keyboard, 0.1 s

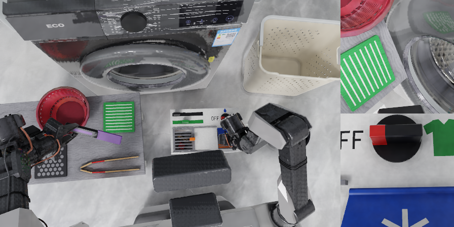R 246 1064 83, -1 99 15, 100 1 2, 35. L -272 741 80, 43 78 45, 29 -59 75, 20. Camera 1400, 0 99 17, 100 0 0

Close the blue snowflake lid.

R> f7 s5 L> a25 f12 k3 q9 l2 x20
